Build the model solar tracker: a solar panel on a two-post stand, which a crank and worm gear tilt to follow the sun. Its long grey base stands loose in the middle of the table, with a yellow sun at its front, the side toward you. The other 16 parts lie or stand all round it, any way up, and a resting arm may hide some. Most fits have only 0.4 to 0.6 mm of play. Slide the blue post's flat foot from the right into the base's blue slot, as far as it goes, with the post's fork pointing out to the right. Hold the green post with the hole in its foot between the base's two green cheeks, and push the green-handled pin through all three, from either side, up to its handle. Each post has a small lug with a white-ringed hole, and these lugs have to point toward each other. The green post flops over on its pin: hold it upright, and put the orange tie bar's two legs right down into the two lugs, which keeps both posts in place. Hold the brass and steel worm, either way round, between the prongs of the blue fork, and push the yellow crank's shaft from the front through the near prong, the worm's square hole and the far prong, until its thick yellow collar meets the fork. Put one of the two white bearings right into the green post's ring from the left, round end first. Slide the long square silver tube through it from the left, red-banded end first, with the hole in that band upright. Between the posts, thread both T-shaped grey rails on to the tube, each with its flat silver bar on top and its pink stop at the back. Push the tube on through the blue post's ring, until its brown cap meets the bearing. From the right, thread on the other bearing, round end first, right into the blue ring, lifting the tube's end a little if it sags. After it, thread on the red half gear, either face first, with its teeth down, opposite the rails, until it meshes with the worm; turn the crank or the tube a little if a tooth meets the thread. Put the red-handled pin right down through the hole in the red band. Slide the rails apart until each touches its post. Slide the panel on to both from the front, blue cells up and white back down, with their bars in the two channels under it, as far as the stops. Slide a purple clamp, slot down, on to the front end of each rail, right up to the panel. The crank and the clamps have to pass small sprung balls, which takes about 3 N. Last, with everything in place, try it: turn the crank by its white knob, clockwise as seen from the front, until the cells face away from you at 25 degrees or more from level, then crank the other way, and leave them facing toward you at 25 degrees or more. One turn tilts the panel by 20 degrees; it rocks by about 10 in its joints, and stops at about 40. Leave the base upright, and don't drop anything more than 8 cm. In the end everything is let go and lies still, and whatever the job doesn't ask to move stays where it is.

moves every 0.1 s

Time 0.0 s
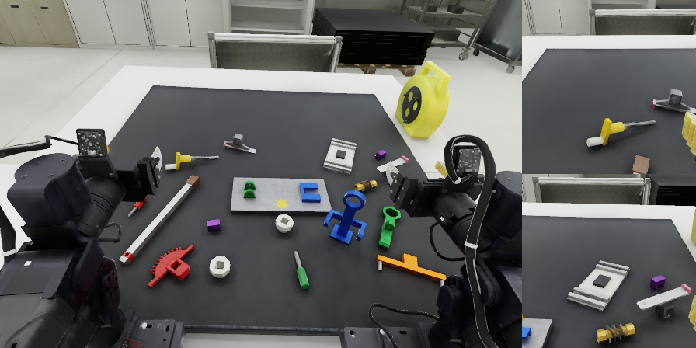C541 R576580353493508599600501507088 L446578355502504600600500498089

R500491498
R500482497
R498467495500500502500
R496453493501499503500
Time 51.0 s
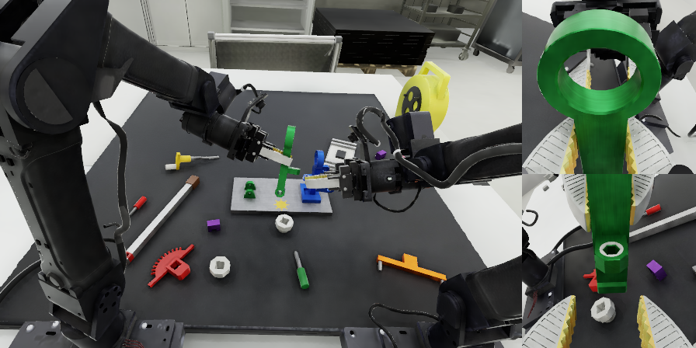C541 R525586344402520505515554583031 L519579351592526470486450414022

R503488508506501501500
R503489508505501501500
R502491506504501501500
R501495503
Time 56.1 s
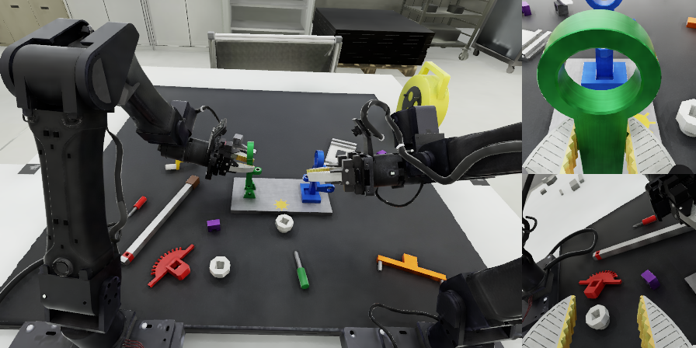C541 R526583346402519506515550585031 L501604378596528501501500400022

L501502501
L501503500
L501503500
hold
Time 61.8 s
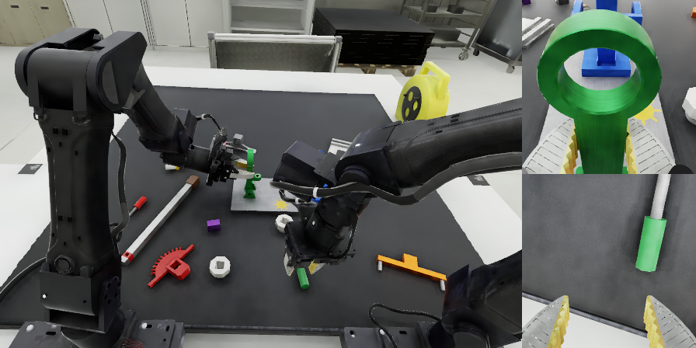C541 R523614316479598497595521521039 L501610379596528502502499400022

R514508503513511485500
R514507501512509486500
R513509503510508488500
R512510504509507490500
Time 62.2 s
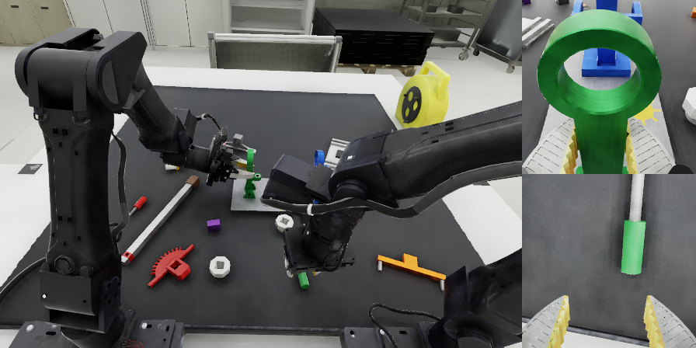C541 R524615316488599508598510515039 L501610379596528502502499400022

R513512503509505490500
R512512502508504491500
R512511501506502492500
R512509500504501493500
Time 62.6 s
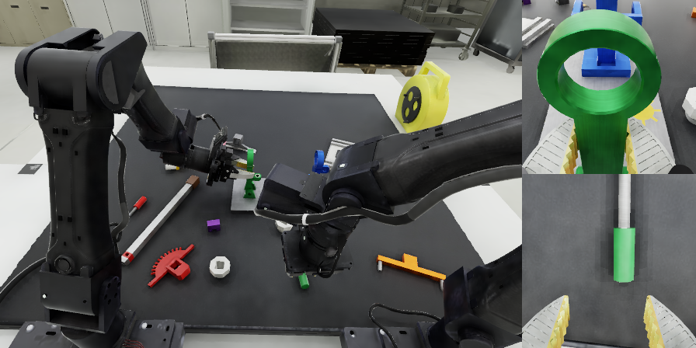C541 R525617317494599514599505510039 L501610379596528502502499400022

R511508499503500494500
R511508499503500494500
R511508498502499495500
R510508498502500495500
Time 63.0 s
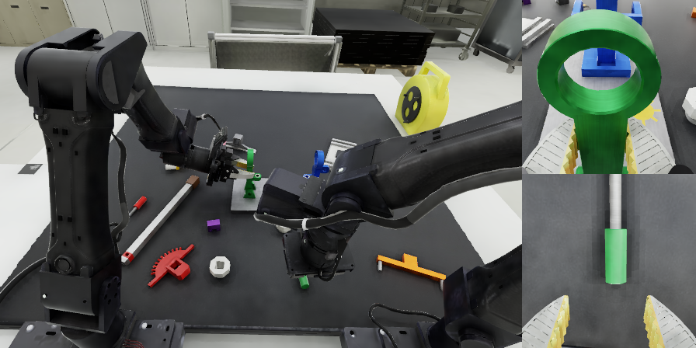C541 R526618317496599515599502510039 L501610379596528502502499400022

R507505499501500497500
R503502500
hold
hold
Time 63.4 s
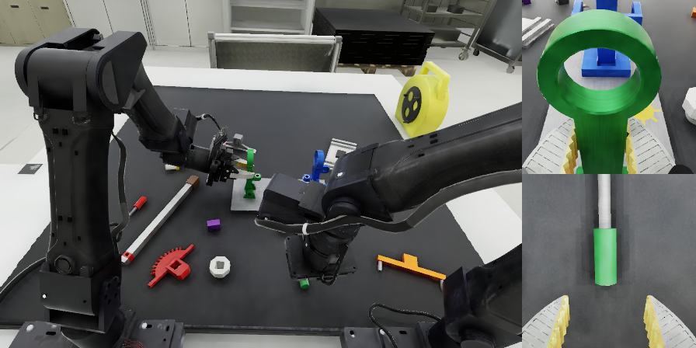C541 R528619317498599516599500510039 L501610379596528502502499400022

hold
R500500503496499499500
R499499506493499499500
R498498505493499499500
R493496506493498502500
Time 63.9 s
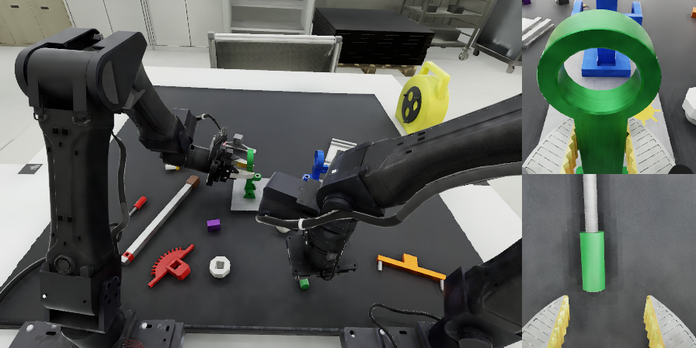C541 R529620318502599512599497510039 L501610379596528502502499400022

R491498505493498503500
R491500506493498503500
R491500505493498503500
R490496504495498503500
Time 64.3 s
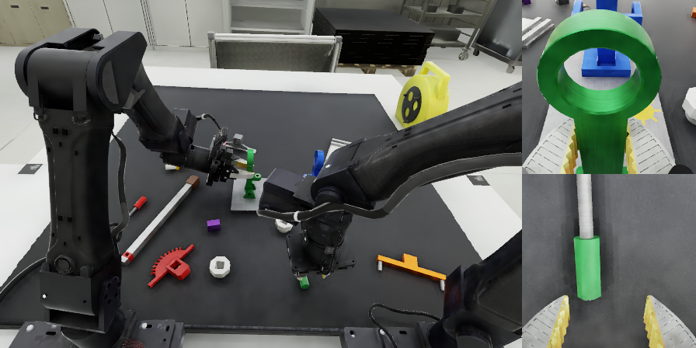C541 R530622318503600507599496510039 L501610379596528502502499400022

R490494503497498504500
R490493503498499504500
R491494503498499504500
R491493504498499504500
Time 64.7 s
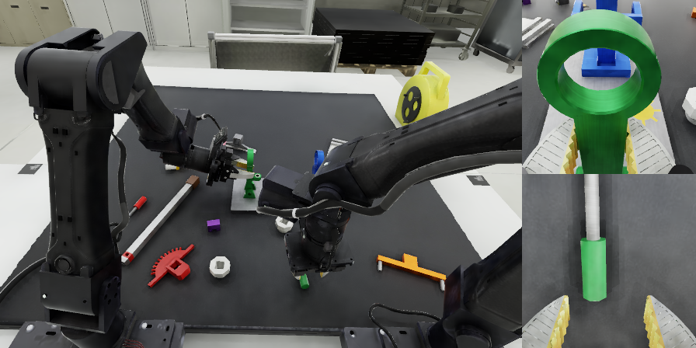C541 R529622319502600506599498511039 L501610379596528502502499400022

R493495503499499503500
R496497501
hold
hold
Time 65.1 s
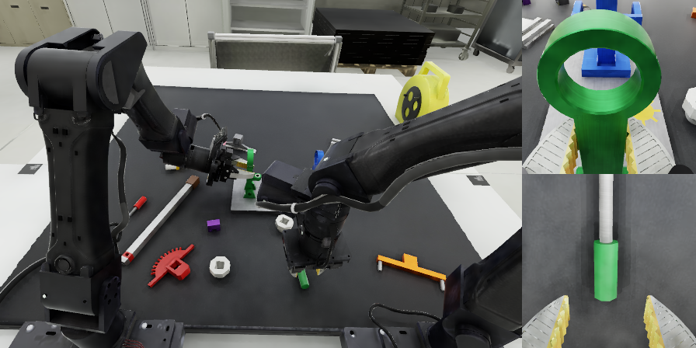C541 R527621319499600505599500512039 L501610379596528502502499400022

hold
hold
R500507501499500502500
R501514501498500503500
R503518499498500503500
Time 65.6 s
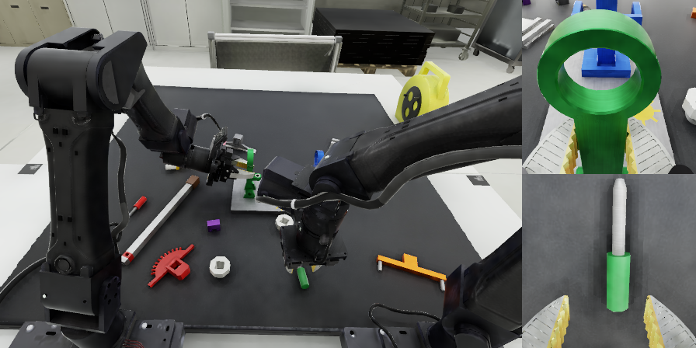C541 R525622321495600506599505511039 L501610379596528502502499400022

R509522494496499499500
R510521492496499497500
R509519493497500497500
R509517493498500498500
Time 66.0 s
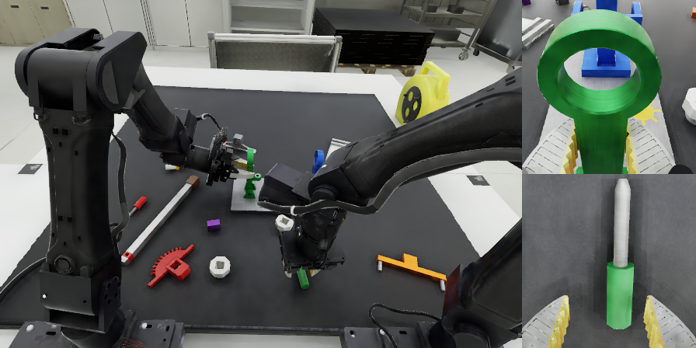C541 R525626321494600504599506512039 L501610379596528502502499400022

R509517494
R509517493498500497500
R509518493498500497500
R509515493498500497500
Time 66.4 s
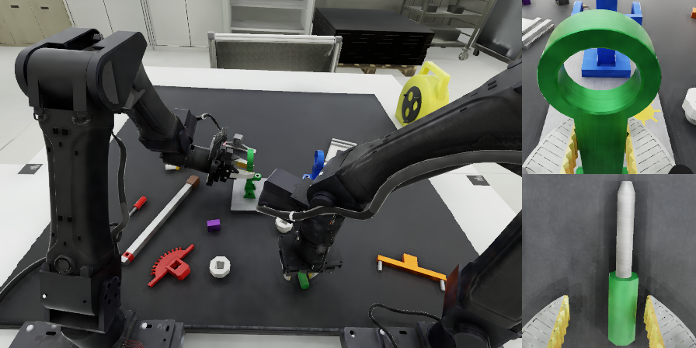C541 R525628321494600504599506512039 L501610379596528502502499400022

R510511493498500497500
R510509493498500497500
R509509493
R509509493
R509508493
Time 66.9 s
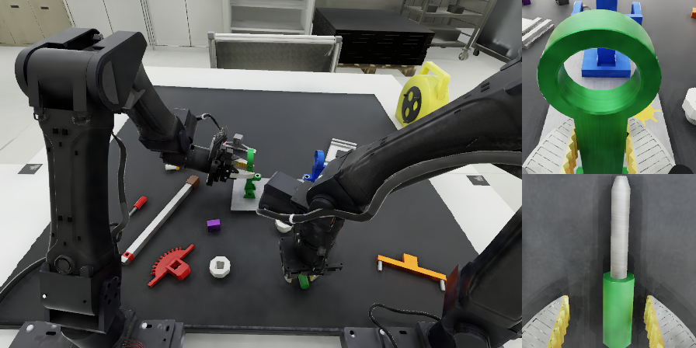C541 R526629321495600503599505512039 L501610379596528502502499400022

R507506495
R504504497
R502502498
hold
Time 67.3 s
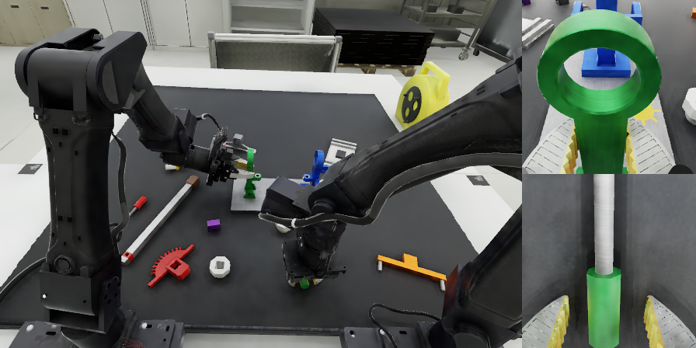C541 R527631319496600502599503512039 L501610379596528502502499400022

hold
R499500500501500500461
R500500500500500500461
R500500501500500500486
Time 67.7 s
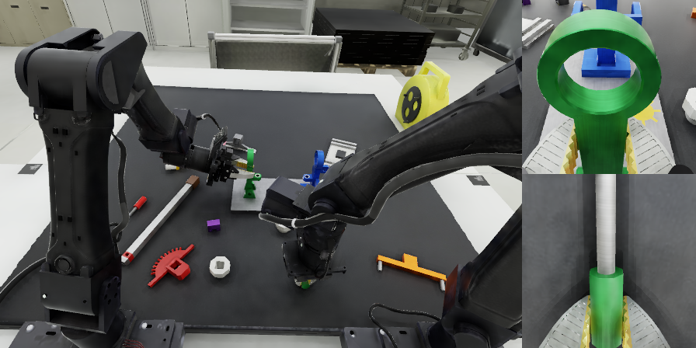C541 R527631319496600502599503512014 L501610379596528502502499400022

R500500500500500500487
R500500500500500500487
hold
R500493501
R500487501
R499475501
R495465503
R487468508503500505490
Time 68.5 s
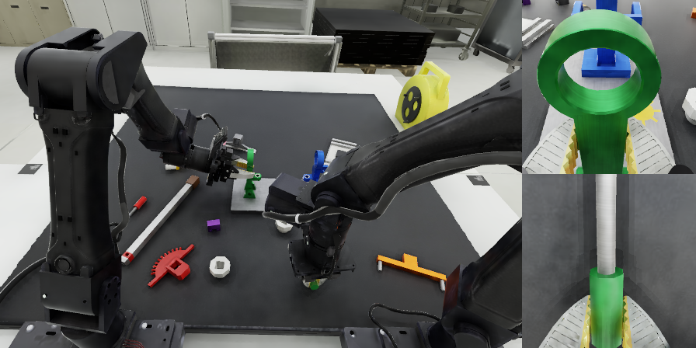C541 R530626318500600500599500512014 L501610379596528502502499400022

R485478510504500506490
R490487507502500504490
R492489505502500503490
R492489506502500503490
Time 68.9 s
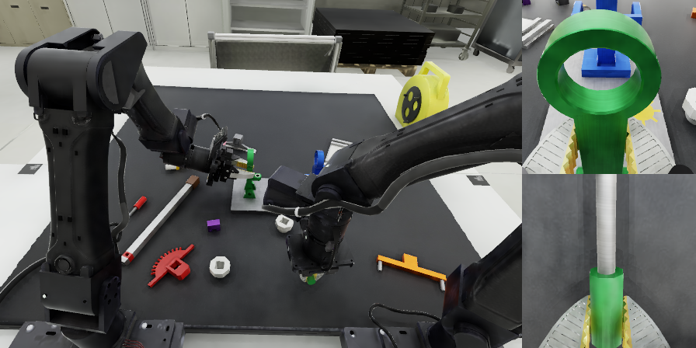C541 R529625318499600500599501512014 L501610379596528502502499400022

R492489506502500503490
R492490505502500503490
R495494503
R498497502
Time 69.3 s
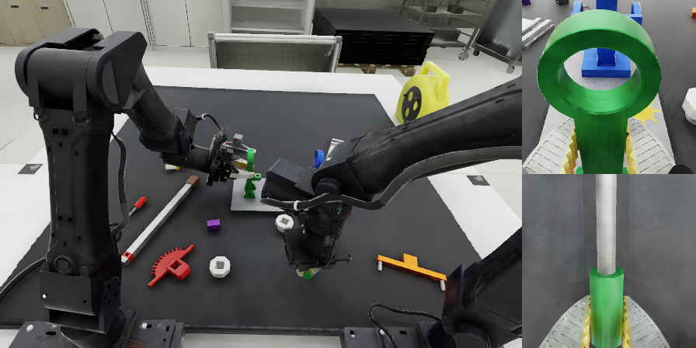C541 R527622320496600502599503512014 L501610379596528502502499400022

hold
hold
R505494509500503500490
R511488518500506499490
R517489528500510500490
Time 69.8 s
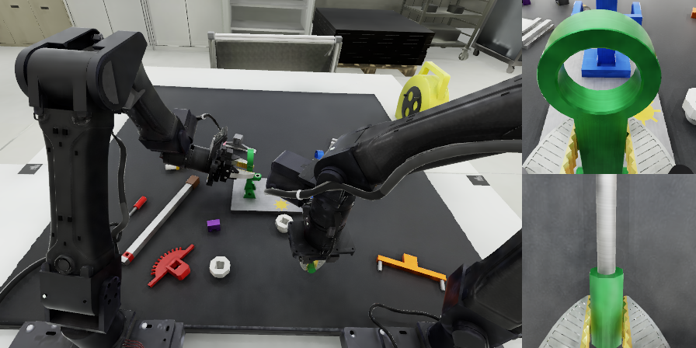C541 R530620323497600502600502506014 L501610379596528502502499400022

R521493532500511500490
R524498530499510499490
R526501528499509499490
R528505527498510499490
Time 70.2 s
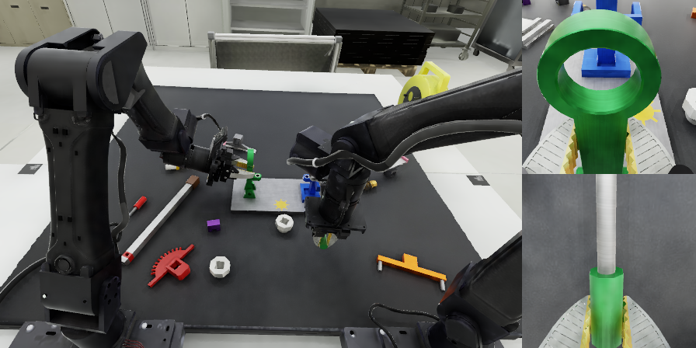C541 R537618333497600503600503492014 L501610379596528502502499400022

R531507525497510498490
R532510522497510498490
R534512520497509498490
R534513518497509499490
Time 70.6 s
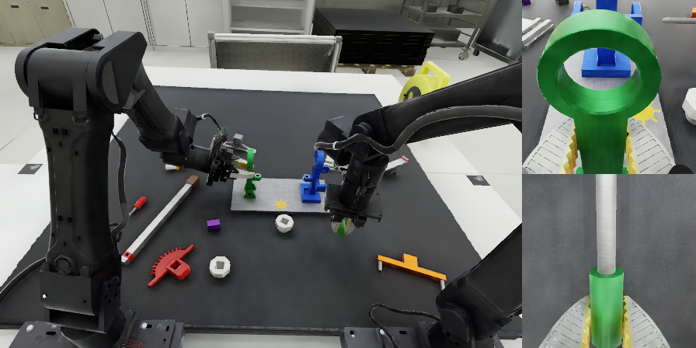C541 R550619343499600501597501475014 L501610379596528502502499400022

R533515515497509499490
R529515512497507499490
R525515508497506499490
R521514506497504500490
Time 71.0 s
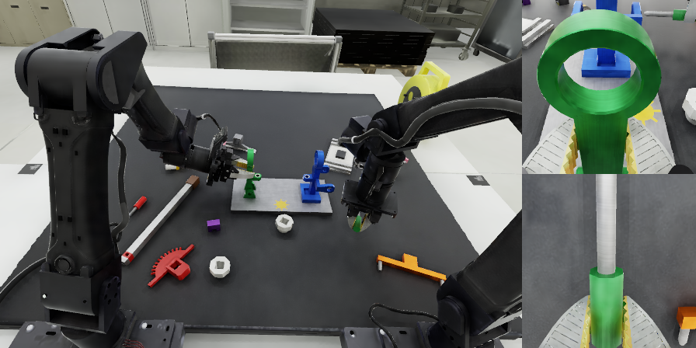C541 R559622347499600500593500464014 L501610379596528502502499400022

R516512504498503500490
R512513501
R508514499498501500490
R508516497497501500490
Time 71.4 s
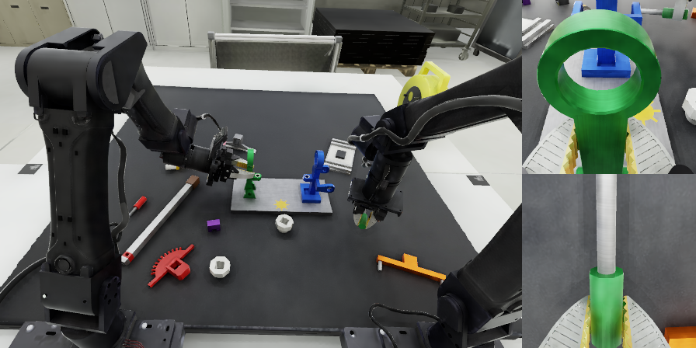C541 R563623350499600501592501461014 L501610379596528502502499400022

R508517494496502500490
R508517492496502500490
R508517491495501500490
R508518490495501499490
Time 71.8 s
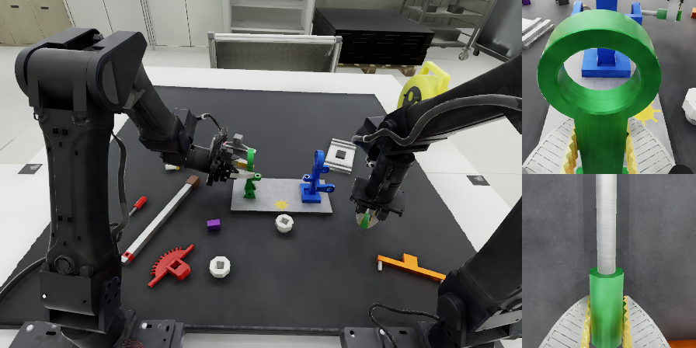C541 R565624352499600502591502459014 L501610379596528502502499400022

R506516489495500499490
R504514488495500499490
R503513488495500500490
R503513488496500500490
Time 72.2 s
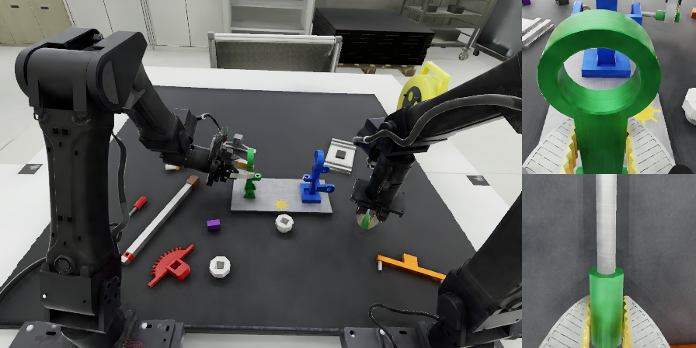C541 R565625352499600501591502458014 L501610379596528502502499400022

R503513488496500500490
R502513488495499499490
R502509490496500500490
R501505495
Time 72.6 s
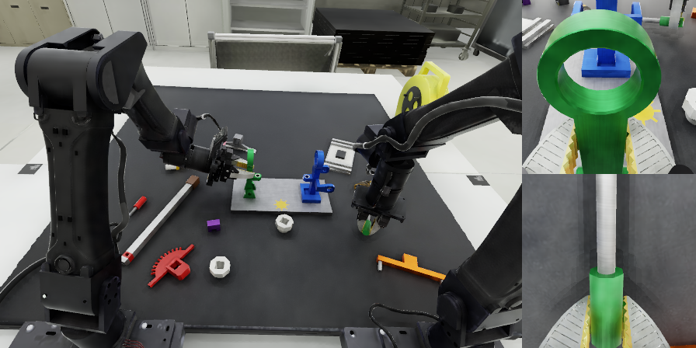C541 R566628349499600498591500459014 L501610379596528502502499400022

R500502498
hold
hold
hold
R500502500
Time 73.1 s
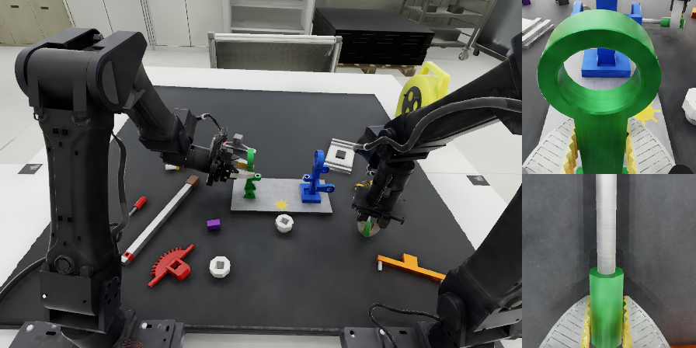C541 R566628349499600498591500458014 L501610379596528502502499400022

R500504500500499499490
R500505499
R500506499
R500506499
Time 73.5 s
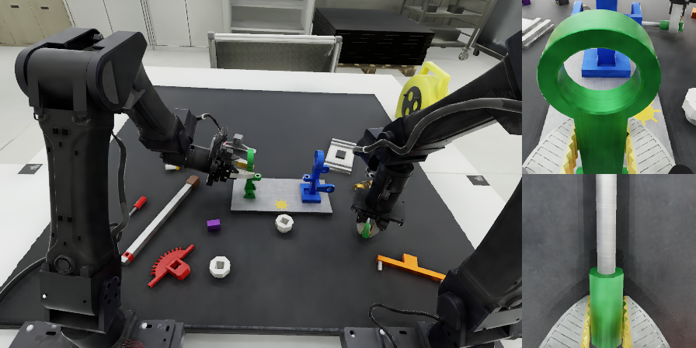C541 R566629349499600498591500459014 L501610379596528502502499400022

R500506499
R500504499
R500502499
R500502498
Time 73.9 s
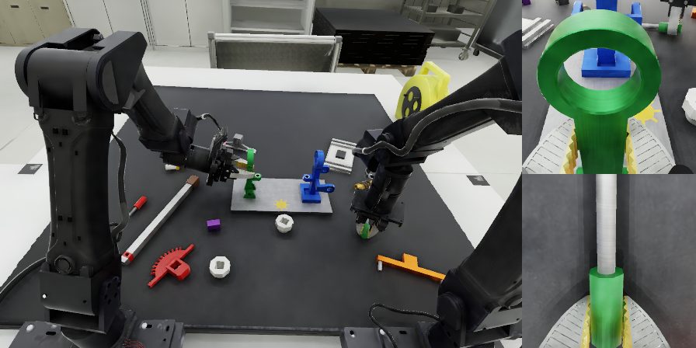C541 R566630349499600498591501459014 L501610379596528502502499400022

R500502498
R500502498
R500502498
R500502498
R500500500500500500490
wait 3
R500500500500500500518
R500500500500500500518
R500500500500500500515
R500498502
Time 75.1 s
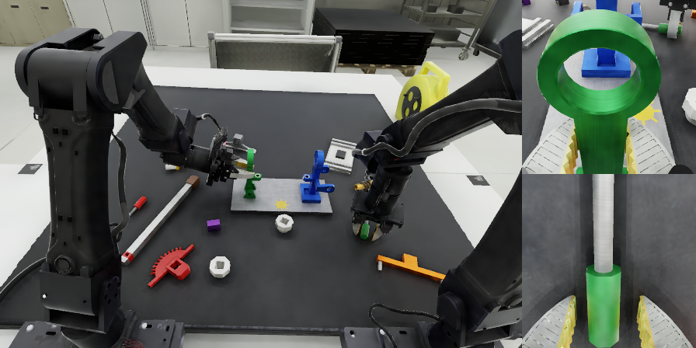C541 R566631349499600497591500459031 L501610379596528502502499400022

R500498502
R499498502
R499498502
R500498502
R500498502
R500489502
R501480502
R501467505
R499457511504500501500
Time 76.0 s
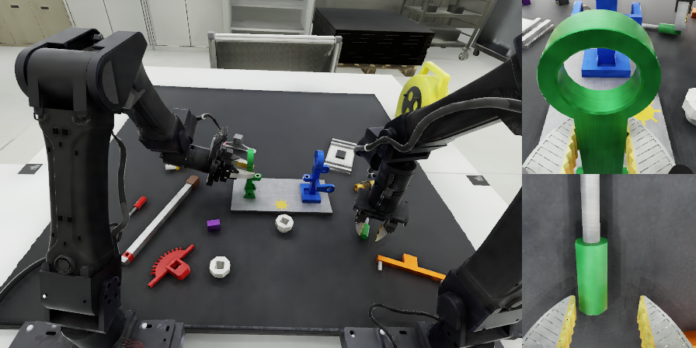C541 R567628346499600494591498459032 L501610379596528502502499400022

R498467514506500501500
R499481512505500501500
R500491507
R500493506
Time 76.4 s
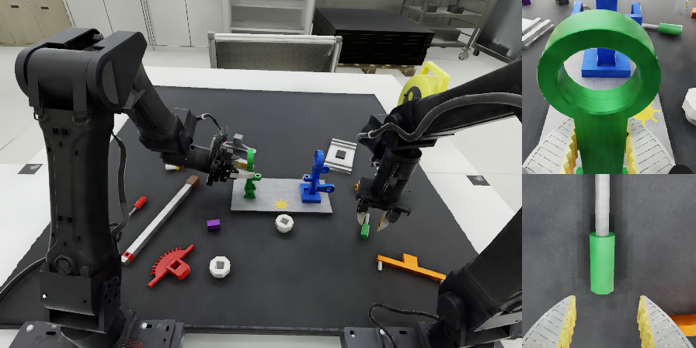C541 R566621348499600497591500459032 L501610379596528502502499400022

R500493506
R500493506
R500494506
R500496504
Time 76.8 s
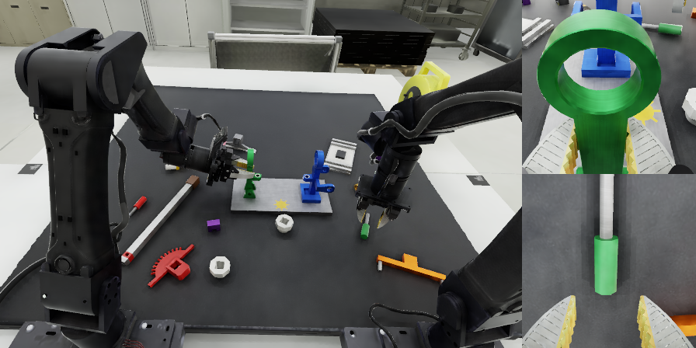C541 R566620349499600498591500459032 L501610379596528502502499400022

R500497502
hold
hold
hold
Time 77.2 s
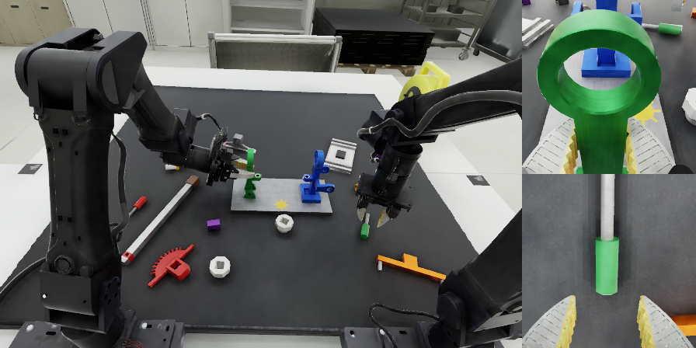C541 R566619350499600499591501459032 L501610379596528502502499400022

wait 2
R498497496502500496500
R495495492503499492500
R494497486507500487500
R494503481508500483500
